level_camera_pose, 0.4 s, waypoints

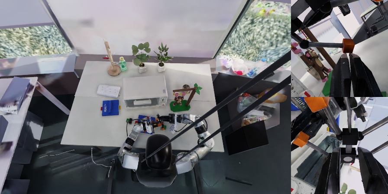R 85 929 346, -92 36 14, -38 -92 -8, 20. L 102 999 338, 97 -16 19, 25 56 -79, 0. Camera 1137, -1 88 47, 100 1 0
R521732336408536514462408492020 L525750335597484519525556421000

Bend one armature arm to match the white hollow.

R521732336408536514462408491000 L526749334597482518525556421000
